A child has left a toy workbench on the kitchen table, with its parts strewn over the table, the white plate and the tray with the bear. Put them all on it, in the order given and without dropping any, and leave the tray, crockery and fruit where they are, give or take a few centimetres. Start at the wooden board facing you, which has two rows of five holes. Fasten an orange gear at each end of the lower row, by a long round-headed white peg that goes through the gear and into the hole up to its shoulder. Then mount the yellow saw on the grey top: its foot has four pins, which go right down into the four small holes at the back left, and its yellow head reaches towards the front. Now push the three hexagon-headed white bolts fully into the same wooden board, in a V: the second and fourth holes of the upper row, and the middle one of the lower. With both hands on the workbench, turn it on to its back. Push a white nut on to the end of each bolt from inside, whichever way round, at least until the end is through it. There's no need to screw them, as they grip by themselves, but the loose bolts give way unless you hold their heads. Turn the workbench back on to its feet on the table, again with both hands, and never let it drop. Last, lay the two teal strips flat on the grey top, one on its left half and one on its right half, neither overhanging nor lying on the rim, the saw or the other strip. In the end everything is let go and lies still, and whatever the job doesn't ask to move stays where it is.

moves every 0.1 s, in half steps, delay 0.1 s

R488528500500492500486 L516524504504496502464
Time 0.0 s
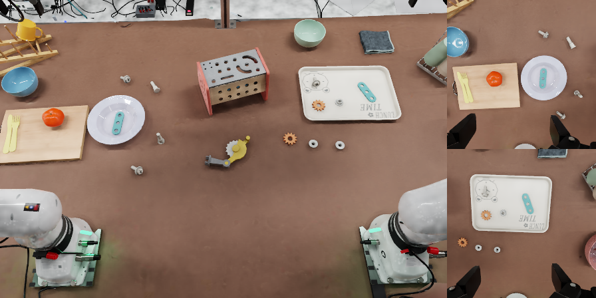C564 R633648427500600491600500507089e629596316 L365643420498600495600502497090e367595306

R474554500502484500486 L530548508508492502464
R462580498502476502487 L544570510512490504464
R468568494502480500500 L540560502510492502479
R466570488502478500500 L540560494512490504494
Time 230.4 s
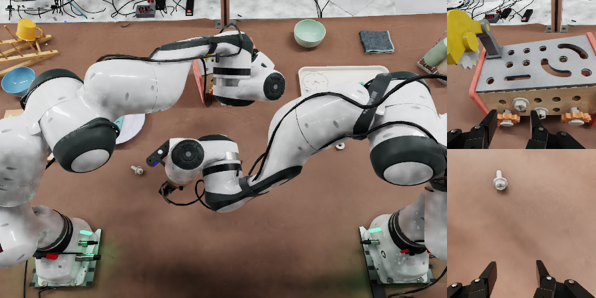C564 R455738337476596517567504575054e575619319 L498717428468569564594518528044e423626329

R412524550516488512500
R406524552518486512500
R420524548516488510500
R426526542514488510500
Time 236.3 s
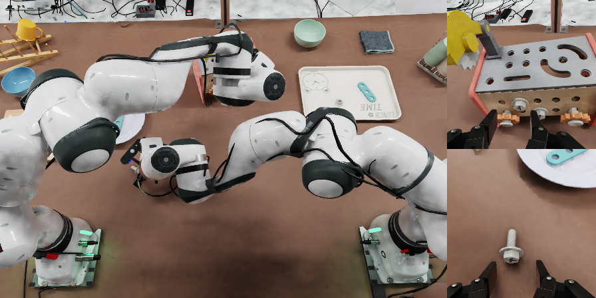C564 R422759356459587527554499584054e555656325 L498717428468569565594518528044e423626329

R482504498
R488500502
R494496504
R500494506
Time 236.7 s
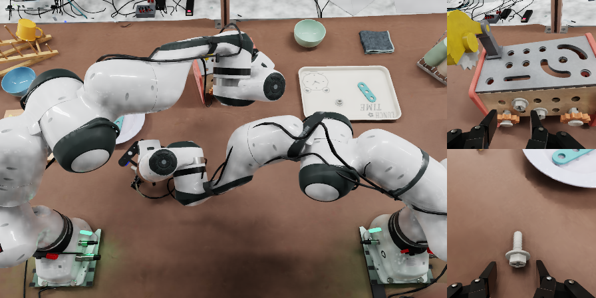C564 R419760355459587527554500584054e554659324 L498717428468569565594518528044e423626329

R504496504
R504498502
R504498500
R504498498
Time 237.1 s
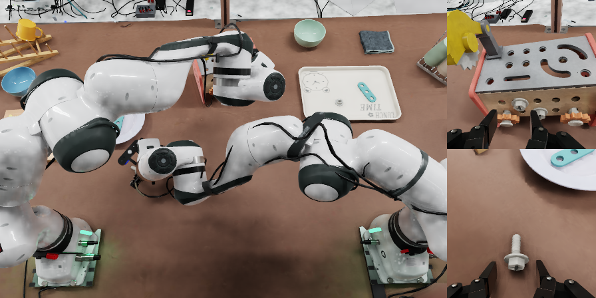C564 R419760356458587527554500584054e554660324 L498717428468569565594518528044e423626329

R504498498
R504498498
R504498498
R504498500
R504498500
R504498500
R504498498
R504498498
R504498498
R504500498
R504500498
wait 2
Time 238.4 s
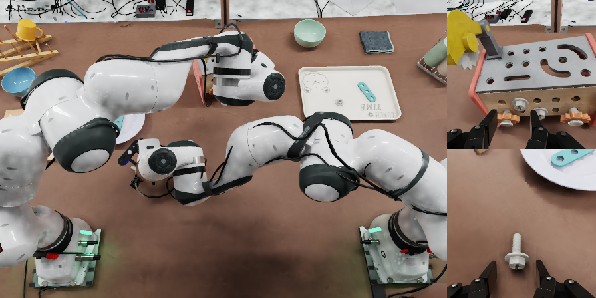C564 R419760355458587527554500584054e554659324 L498717428468569565594518528044e423626329

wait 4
R498502502
R498502504
R498502504
R498502502
R496502502498500502460
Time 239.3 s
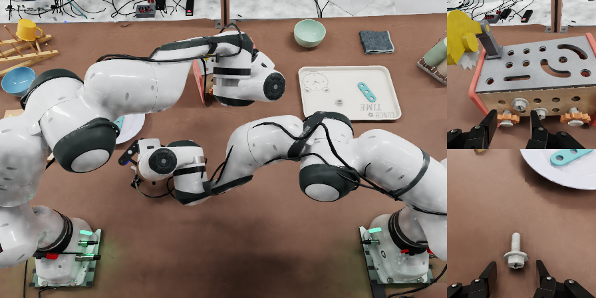C564 R420760355459587527554499584054e554659324 L498717428468569565594518528044e423626329

R496502502498500502460
R496502502498500502460
R496502502500500502463
R496502502500500502478
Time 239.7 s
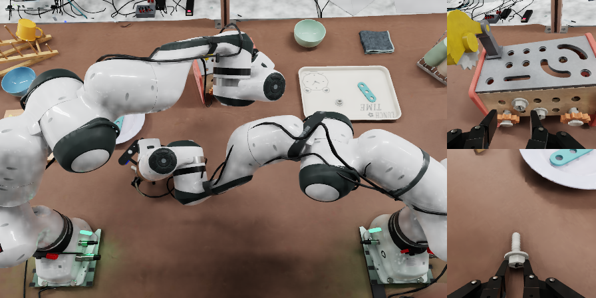C564 R420760356459587527554500584022e554659324 L498717428468569565594518528044e423626329

R496502500500500502479
R496502500500500502479
R496502500500500502479
hold
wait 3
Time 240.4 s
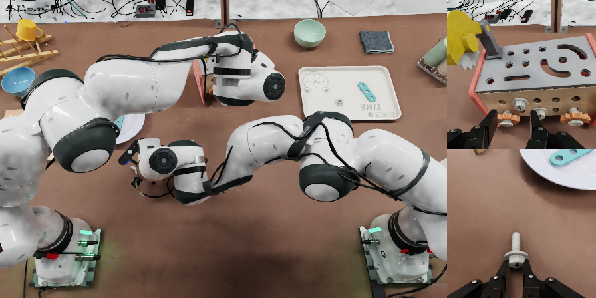C564 R420760356458587527554500584020e554659324 L498717428468569565594518528044e423626329

L490490472
L482480446
L472472420
L470470426
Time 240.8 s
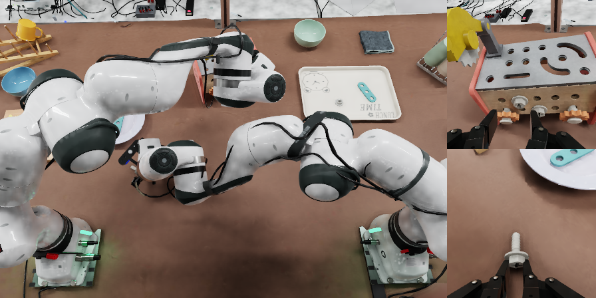C564 R420760356458587527554500584020e554659324 L498717426468569565595517528044e422625328

L444456434
L420446446
L402442449
L412450458
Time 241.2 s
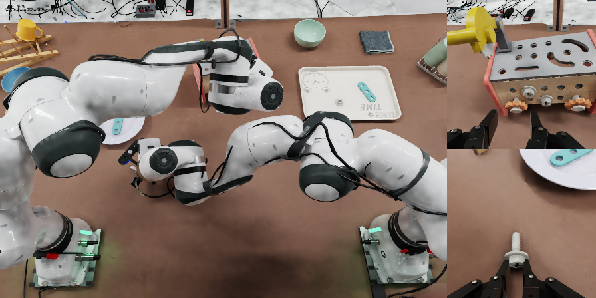C564 R419760356458587527554500584020e554659324 L495713418469569565595517527044e418618324

R502474504 L406450468
R506448506 L402452479
R510422508502502500490 L394452487
R512424506 L410462492
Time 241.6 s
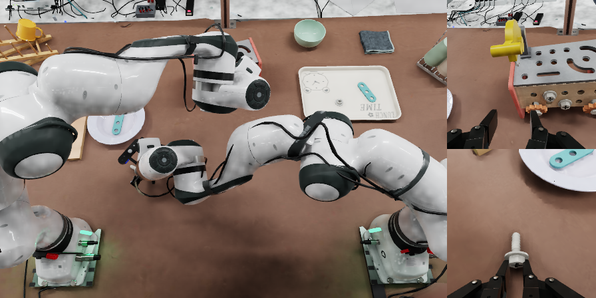C564 R419759356458587527554501584020e554659324 L486707415468569565594518528044e411611320

R540436516502508496490 L410462502
R568454526504514492490 L410462510
R592464540506518492490 L404458517
R584470534506514492490 L420466514
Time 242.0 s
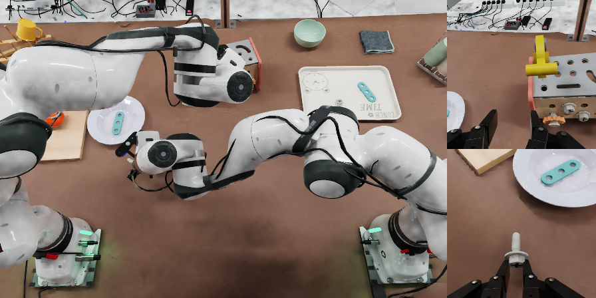C564 R420750359457585530558501582020e556653324 L474701417467568565594517530044e402605318

R592470538508516492490 L424470526
R596468541508518494490 L428474538
R604468547510520494490 L426476552
R588470534508516496490 L440482542
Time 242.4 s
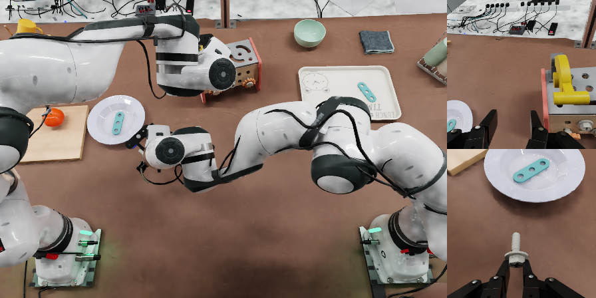C564 R429749367462585536565497576020e559645324 L464696423467568565594517530044e396602317

R590468534508516496490 L456488522
R594468536510518496490 L474492500
R602466543510520496490 L484492488
R586468532508516496490 L488492486
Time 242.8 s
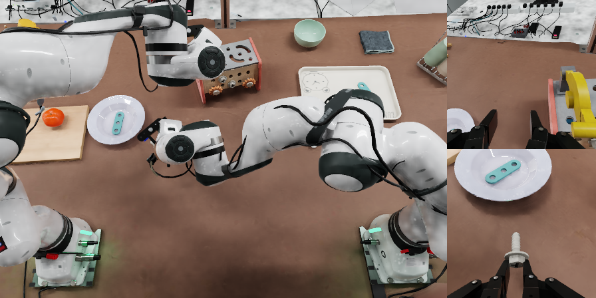C564 R439747374466584543571493570020e562639323 L459695429467569565594517530044e394602318

R588466532508516496490 L488492486
R592466536508518496490 L488492488
R600464545510520496490 L490494490
R586468532508516496490 L494496494
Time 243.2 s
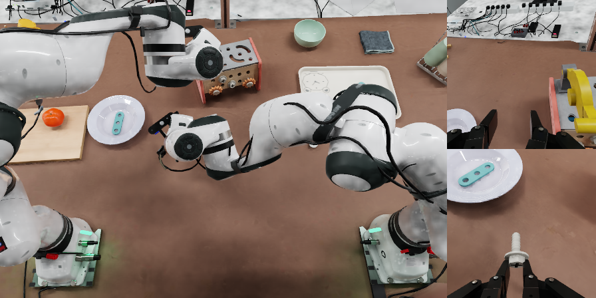C564 R447746379470582548576491564020e564634322 L458695428468569565594518528044e393601317

R590466534508518498490
R594466536508520498490
R602464545510522498490 L502502504
R586466532508518496490 L502502506
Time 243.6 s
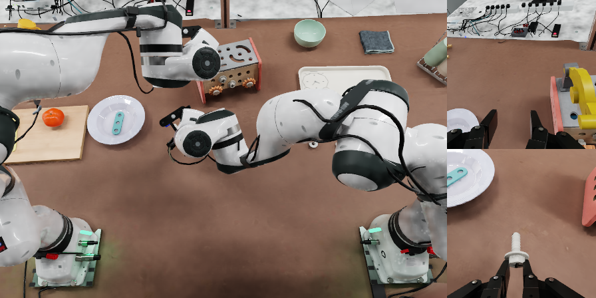C564 R458744387475580554582488556020e566629321 L457694427468569565595518527044e391600316

R590464532508518496490 L502502506
R594464534508520496490 L504502504
R604464545510522496490 L504502504
R590466532508518496490 L504502504
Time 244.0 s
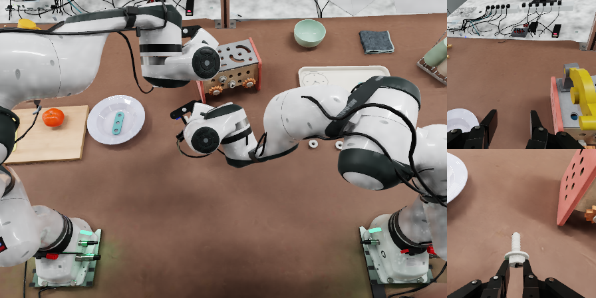C564 R466743393479579558586486549020e568626320 L457694427468569565594518527044e391600316

R592464534510520496490 L504502504
R596464537510522496490 L504502504
R604462543510524496490 L504502504
R588466530508520496490 L504502504
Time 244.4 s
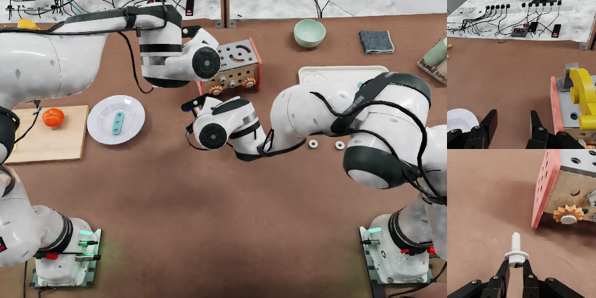C564 R477741401486576564590484540020e571623320 L457694427468569565594518527044e392600316

R590464532508520496490 L504502504
R594464534510520496490 L504500504
R602462541510524496490 L504498504
R588466528508520496490 L504498504
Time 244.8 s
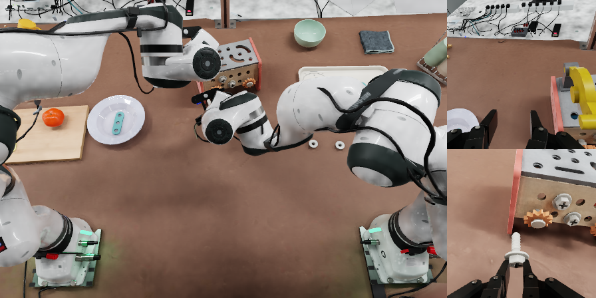C564 R485739407491574567593482532020e573622319 L457695427468569565594518527044e392600316

R590464530508520496490
R592464532510520496490
R602462539510522496490
R586466528508518496490
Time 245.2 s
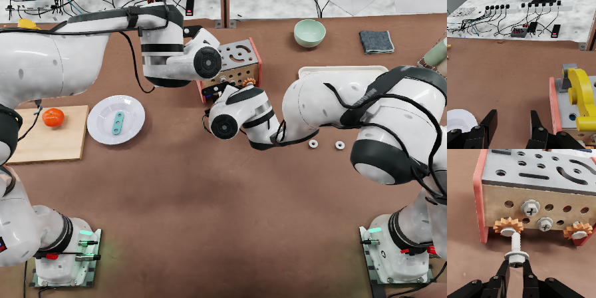C564 R495738414498571570595480523020e574620320 L458694427468569565594518527044e392601317

R586466526508518498490
R582466524508518498490
R582468526508520498490
R578468522506518498490
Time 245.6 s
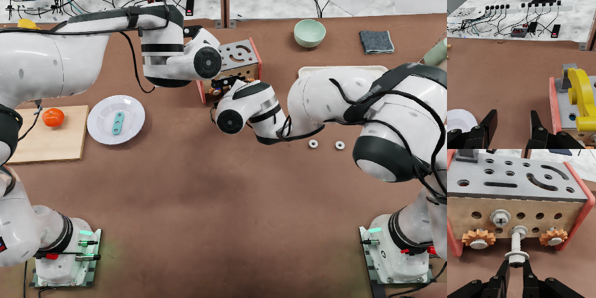C564 R504736421504568573597479514020e576619320 L458694427468569565594518527044e392601317

R566470516506514498490
R552474514504510498490
R542478512502508498490
R536480512502506498490
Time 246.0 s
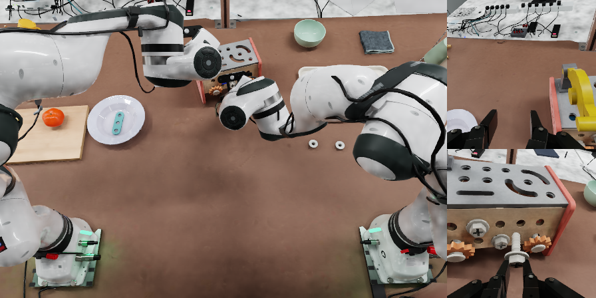C564 R511735426509566574597479507020e576618321 L458694427468569565594518527044e392601317

R532482514502506498490
R530482516502506498490
R526484520502506498490
R524484522502506498490
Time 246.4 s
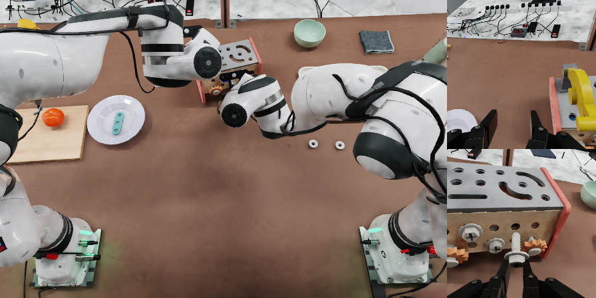C564 R512734428510566575597478505020e577618321 L458694427468569565594518527044e392601317

R520486518
R516486514
R514488510
R514488508
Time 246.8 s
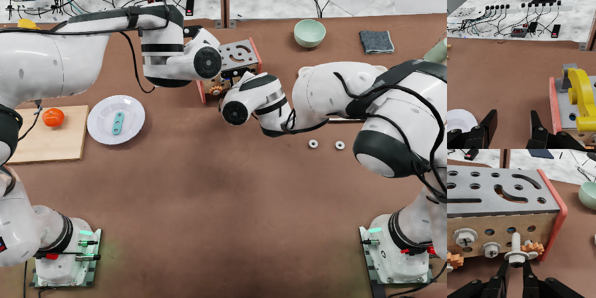C564 R513734429511566575598479504020e577618322 L458694427468569565594518527044e392601317

R514490508
R514490506
R512490506
R510492504
R506492500
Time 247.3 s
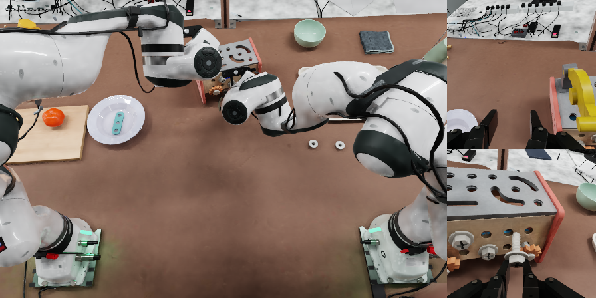C564 R514733430512565575597478503020e577618322 L458694427468569565594518528044e392601317

R504494498
R502496496
R502496496
R502496496
R502496496
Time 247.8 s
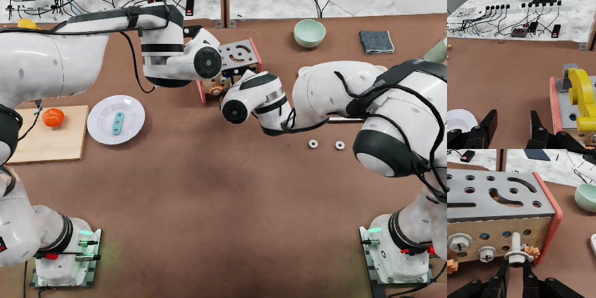C564 R515733431513565575597478503020e577618322 L458694427468569565594518528044e392601317

R502498496
R502500496
R504502496
R504504494
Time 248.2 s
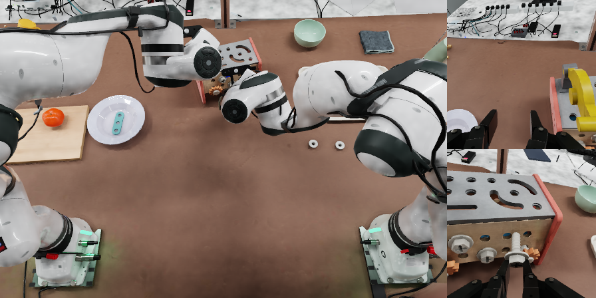C564 R515732431513565575597477503020e577618322 L458694427468569565594518528044e392601317

R504504494
R504504494
R502502496
R502500496
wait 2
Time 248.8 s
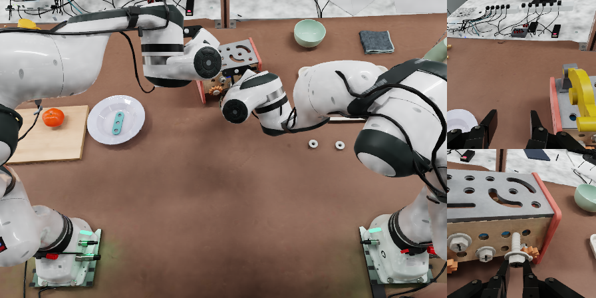C564 R515732431513565575597477503020e577618322 L458694427468569565594518528044e392601317

hold
hold
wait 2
R496504502498502506490
R494506506498504510490
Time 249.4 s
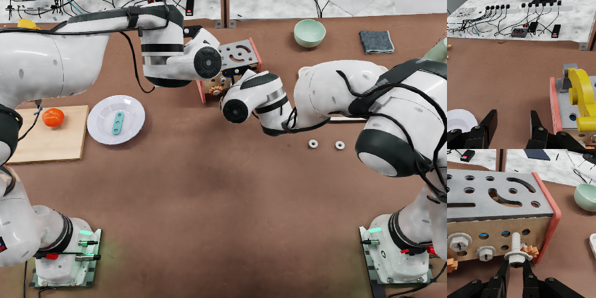C564 R515732430513565575597478503020e578618322 L458694427468569565594518528044e392601317

R490508508498504514490
R488508512498504520490
R486510512498504520490
R486510512500504518490
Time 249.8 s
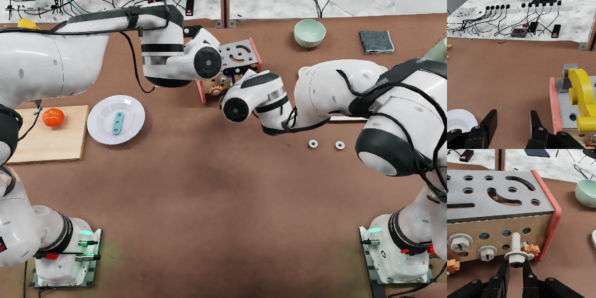C564 R515733430511567574598482501020e578618322 L458694427468569565594518528044e392601317

R486510510500502512490
R484510508500502510490
R484510508502500508490
R482512508502502506490
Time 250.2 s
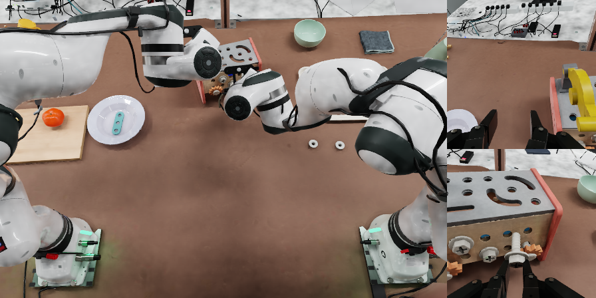C564 R514733431510567573599485500020e578618323 L458694427468569565594518528044e392601317

R480512510502500506490
R478512510
R478514512
R476514512
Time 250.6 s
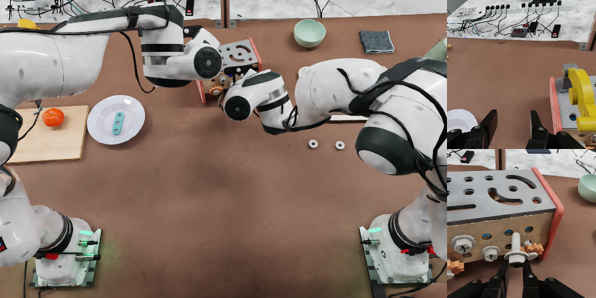C564 R514733430509568573599486500020e578618323 L458694427468569565594518528044e392601317

R476514514
R474514516
R476512518498498506490
R478512522496496506490
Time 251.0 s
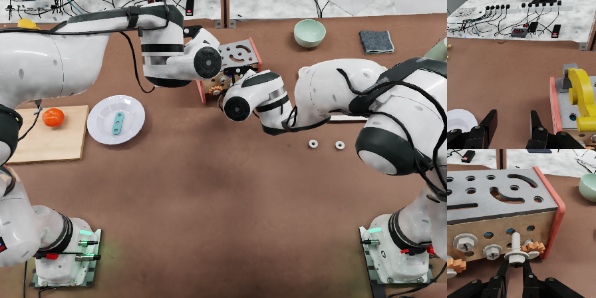C564 R513733430509568573599486500020e578618323 L458694427468569565594518528044e392601317

R482512524492494504490
R484510526492492504490
R486506524492492504490
R486504522492490504490
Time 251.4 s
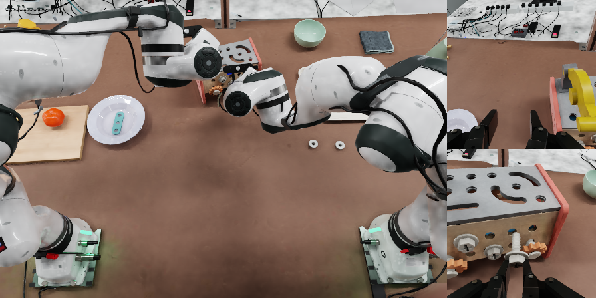C564 R513734431508571570599487502020e579618324 L458694427468569565594518528044e392601317

R486504518494492504490
R486502514496494504490
R486500512
R486502510
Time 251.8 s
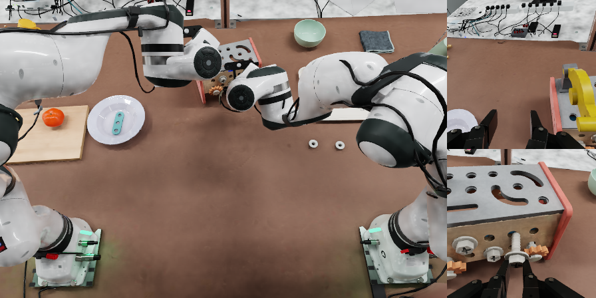C564 R513734432506573568599487505020e580618326 L458694427468569565594518528044e392601317

R486502510
R488502510
R492504510
R494506508
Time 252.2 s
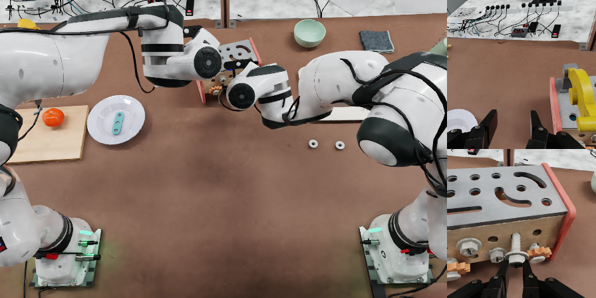C564 R511734432504573568599489506020e580618326 L458694427468569565594518528044e392601317

R496506504
R496508502
R496508502
R498504502
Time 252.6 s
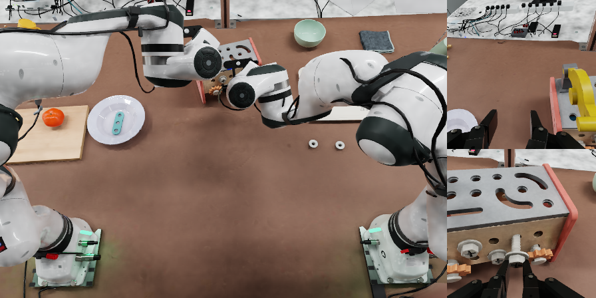C564 R511734433503573568599489507020e580618327 L458694427468569565594518528044e392601317

hold
hold
hold
hold
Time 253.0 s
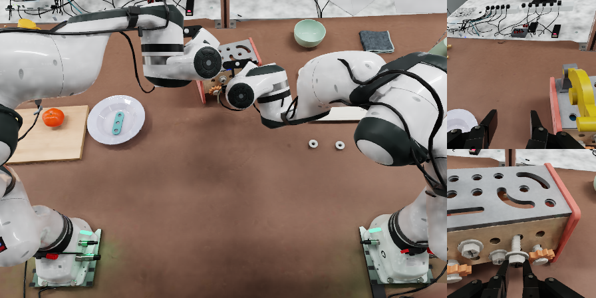C564 R511734433503573568599489507020e579619327 L458694427468569565594518528044e392601317

R504498502498498500490
R506498504494494502490
R508498508490488502490
R510496508488484502490
R512496508488480502490
R514494504486476502490
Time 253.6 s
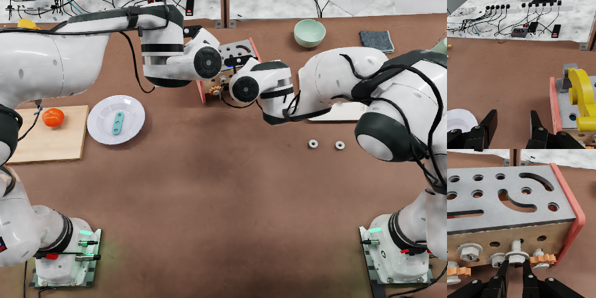C564 R511734435499576565599490513020e581619329 L458694427468569565594518528044e392601317

R514494502488480500490
R512494502490484500490
R508494500494490500490
R504496498496494500490
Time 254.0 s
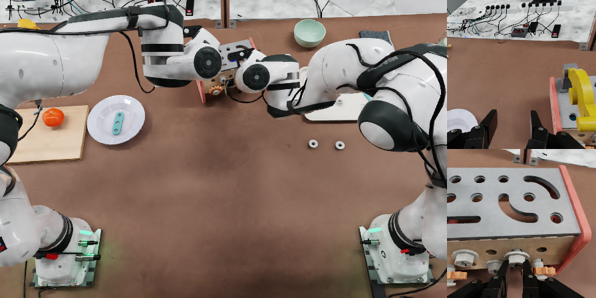C564 R511735439492579561597492523020e584619333 L458694427468569565594518528044e392601317

R502496498
R498496500
R496498506
R496498508
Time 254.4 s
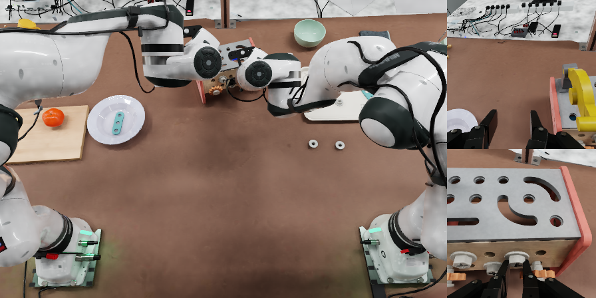C564 R512735440491579560597493524020e584619334 L458694427468569565594518528044e392601317

R498500506
R498500506
R498500506
R498500506
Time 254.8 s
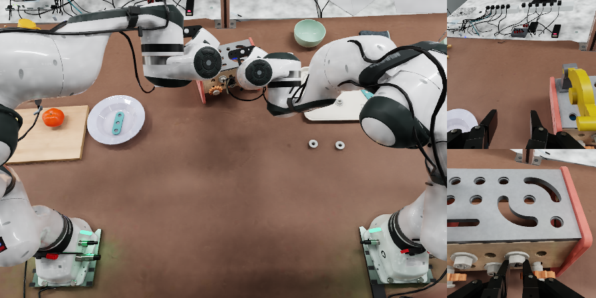C564 R511734440491580560597493524020e585619335 L458694427468569565594518528044e392601317

R498500506
R498500504
R498500504
hold
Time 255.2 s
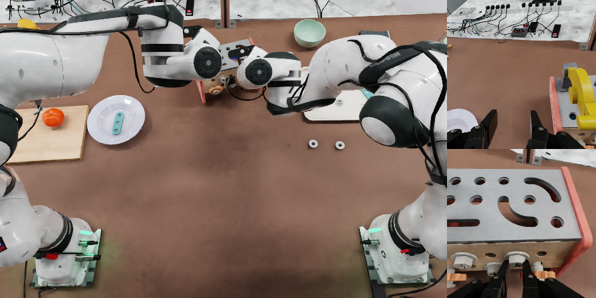C564 R511734440491580560597493525020e585619335 L458694427468569565594518528044e392601317

hold
hold
hold
hold
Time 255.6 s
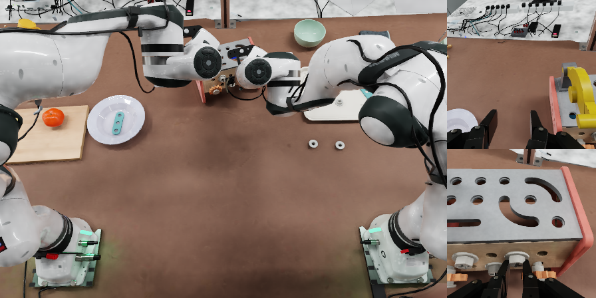C564 R511734441491580560597493525020e584619335 L458694427468569565594518528044e392601317

hold
R502500498500502498524
R502500498500502498524
R502500498500502500524
R502500498500500500516
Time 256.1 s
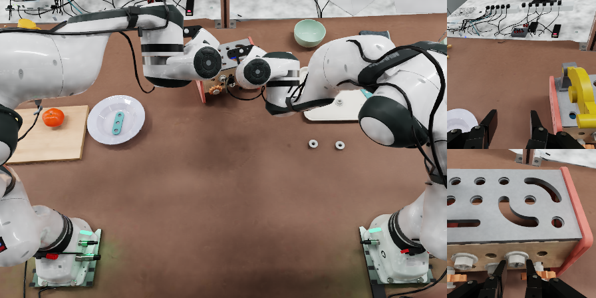C564 R511734441491579560597492524034e584619335 L458694427468569565594518528044e392601317

R502502496
R502500496
R502500496
R502500496
R502500496
R502500496
R502500496
R502500496
R508482472500500500522
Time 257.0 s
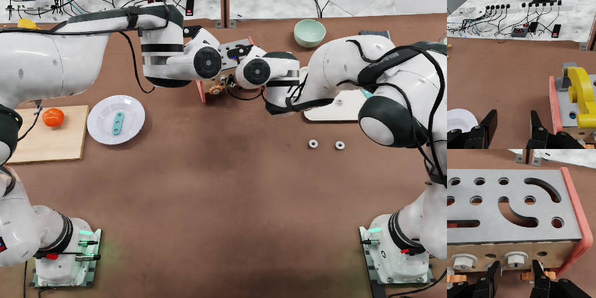C564 R511734441492579560597492524044e584619335 L458694427468569565594518528044e392601317

R512464450500500498522
R518446428498500498521
R532446408496502494508
R547456398494502490500
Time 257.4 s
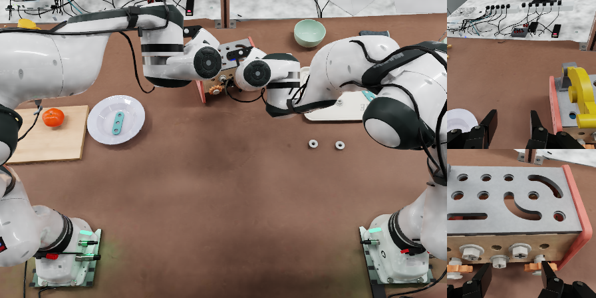C564 R510733438491580559596492525066e585618334 L458694427468569565594518528044e392601317

R555470390492502486500
R544480416494502490500
R542486418492502488500
R544488416492502486500
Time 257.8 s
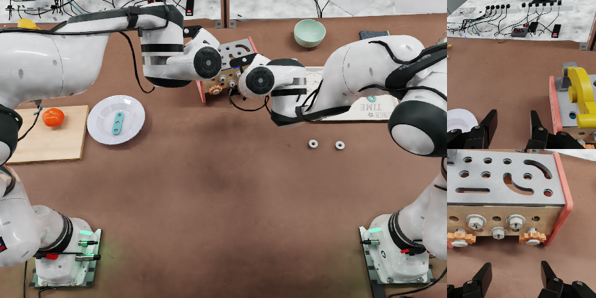C564 R516729424496582557596488525066e591610326 L458694427468569565594518528044e392601317

R546490406490502484500
R538488422492502488500
R540486418488500486500
R546488416484500484500
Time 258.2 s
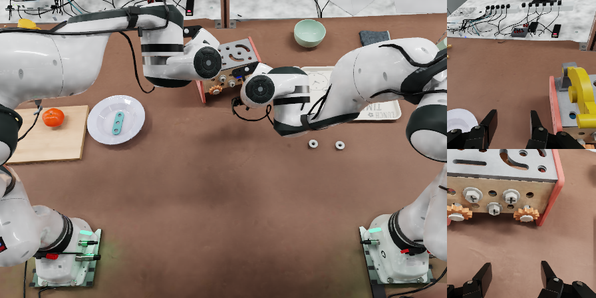C564 R520729413502585553595483524066e595606322 L458694427468569565594518528044e392601317

R546488420482498484500
R548488420474496480500
R552488424466494478500
R552490432460492480500
